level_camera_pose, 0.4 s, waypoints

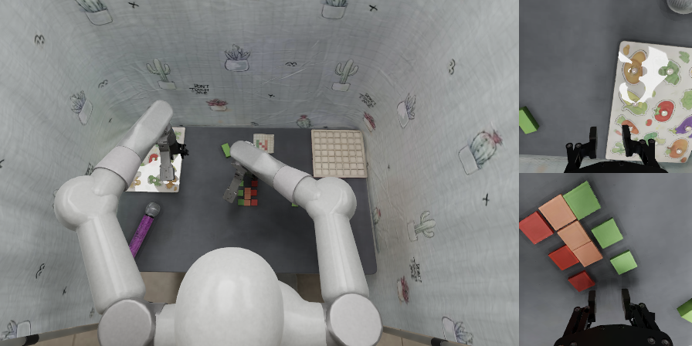R -29 1193 447, 3 99 12, -90 -2 44, 31. L -293 1080 480, 0 100 0, -99 0 -13, 31. Camera 1223, 1 93 36, 100 -1 0
R493798362503599512410498544031 L427770370500600500401500487031

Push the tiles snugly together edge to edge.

R492799362501599513401499516030 L427770370500600500401500487030
